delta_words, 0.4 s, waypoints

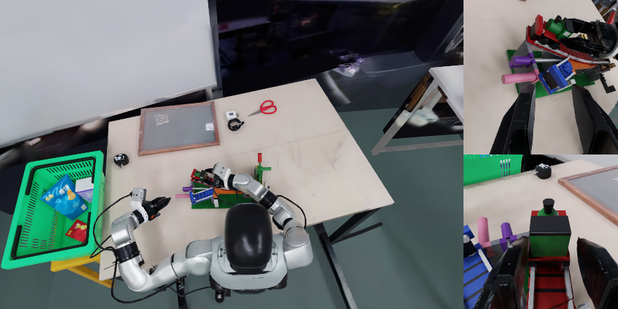R -128 972 480, -91 27 32, 34 1 94, 42. L -261 918 360, 60 42 68, 75 -58 -30, 29. Camera 1095, -2 86 51, 100 2 0

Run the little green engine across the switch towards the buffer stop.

R right 152 up 25 near 17 tipnear 4 cw 10 tipleft 9 open 1 L right 0 tipaway 0 close 1
